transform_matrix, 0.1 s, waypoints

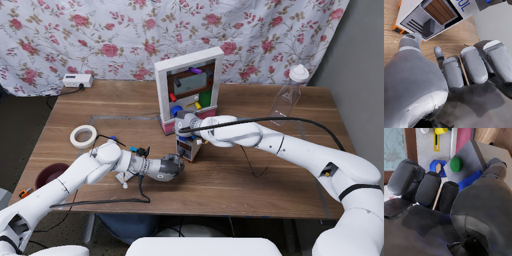R 562 9 179, 58 -30 -76, -48 -88 -1, 70, tips -49 -129 235, -47 -216 236, -13 -144 135, 8 -147 132, 29 -154 129. L 470 67 98, 83 -44 -33, -47 -88 -1, 30, tips -60 146 225, -60 186 225, -25 147 126, -5 153 128, 13 161 121. Camera -9 17 968, 59 -1 -81, 1 -100 2
right matrix: 0.663 -0.475 0.578 0.562 -0.367 -0.880 -0.302 0.009 0.652 -0.012 -0.758 0.179; gripper: 0.070; thumb: -0.049 -0.129 0.235; index: -0.047 -0.216 0.236; middle: -0.013 -0.144 0.135; ring: 0.008 -0.147 0.132; little: 0.029 -0.154 0.129
left matrix: 0.287 -0.474 0.832 0.470 -0.167 -0.881 -0.443 0.067 0.943 -0.012 -0.332 0.098; gripper: 0.030; thumb: -0.060 0.146 0.225; index: -0.060 0.186 0.225; middle: -0.025 0.147 0.126; ring: -0.005 0.153 0.128; little: 0.013 0.161 0.121

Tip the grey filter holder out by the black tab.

right matrix: 0.672 -0.474 0.569 0.562 -0.362 -0.880 -0.307 0.009 0.647 0.000 -0.763 0.180; gripper: 0.027; thumb: -0.049 -0.128 0.235; middle: -0.013 -0.144 0.134
left matrix: 0.289 -0.474 0.832 0.485 -0.166 -0.881 -0.444 0.059 0.943 -0.010 -0.333 0.094; gripper: 0.031
